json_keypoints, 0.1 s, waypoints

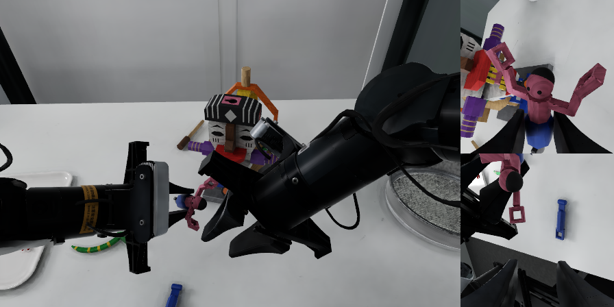R 210 -14 168, 3 64 -76, -17 -75 -64, 29. L 299 48 126, 51 -70 -49, -71 -2 -70, 23. Camera -2 -21 470, 76 1 -65, 0 -100 -1
{"right": {"points": [206.5, -90.9, 260.0, 213.9, 4.9, 184.0, 205.4, -32.0, 152.5]}, "left": {"points": [238.1, 132.9, 184.9, 283.9, 47.9, 110.5, 314.5, 48.8, 140.7]}}

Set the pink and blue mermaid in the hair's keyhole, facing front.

{"right": {"points": [207.2, -91.8, 259.9, 214.8, 4.6, 184.6, 205.7, -32.4, 152.8]}, "left": {"points": [281.4, 140.2, 185.1, 349.0, 66.3, 118.2, 363.3, 69.9, 131.6]}}
